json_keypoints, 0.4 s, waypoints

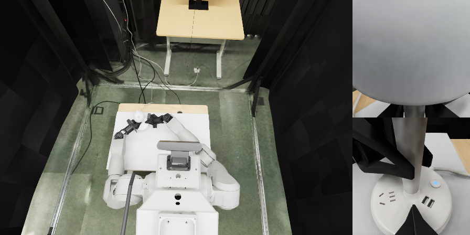R 577 269 66, 2 90 -44, 100 -2 1, 0. L 578 307 111, 71 -71 2, -71 -71 -1, 23. Camera -96 13 1485, 46 0 -89, 3 -100 1
{"right": {"points": [574.9, 160.9, 118.5, 567.5, 269.0, 65.9, 587.5, 268.5, 66.0]}, "left": {"points": [492.6, 391.3, 109.0, 562.6, 291.6, 110.7, 592.6, 321.7, 111.1]}}

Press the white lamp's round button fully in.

{"right": {"points": [574.4, 157.3, 112.4, 567.1, 264.2, 57.4, 587.1, 263.6, 57.3]}, "left": {"points": [490.7, 390.8, 108.3, 568.2, 298.6, 109.0, 582.4, 312.7, 109.1]}}
